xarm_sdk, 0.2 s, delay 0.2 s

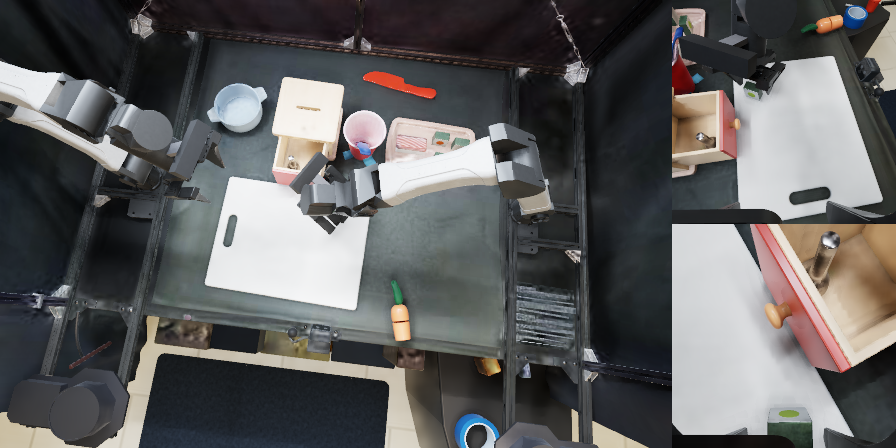R -47 -2 44, 27 40 -88, 84 -54 2, 66. L -57 238 210, -15 -68 -72, -98 21 0, 74. Camera -294 -23 954, 23 1 -97, 9 -100 1
right.set_servo_cartesian([-46.6, -1.5, 44.4, 178.8, -28.7, 58.0])
right.set_gripper_position(759)
left.set_servo_cartesian([-56.7, 237.9, 209.7, -180.0, -44.2, -102.2])
left.set_gripper_position(849)

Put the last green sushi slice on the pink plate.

right.set_servo_cartesian([-44.7, -0.4, 32.7, 179.0, -28.6, 58.1])
right.set_gripper_position(755)
left.set_servo_cartesian([-56.6, 238.1, 209.6, -179.9, -44.1, -102.2])
left.set_gripper_position(850)
